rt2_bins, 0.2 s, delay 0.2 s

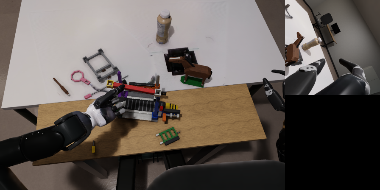R 428 -340 317, 85 53 -2, 25 -37 89, 26, tips -1 92 171, -1 139 178, -14 100 120, -32 100 120, -50 102 118. L 441 99 285, 65 -74 20, 31 2 -95, 21, tips -1 101 163, -4 141 174, 7 102 116, 26 106 115, 44 111 111. Camera 117 64 872, 44 -3 -90, -8 -100 0

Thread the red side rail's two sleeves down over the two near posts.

0 128 128 128 128 128 128 178 128 128 128 128 128 128 128 128 128 128 128 128 128 128 128 130 128 121 121 137 131 255 128 128 128 128 128 128 128 128 128 128 128 128 128 128 128
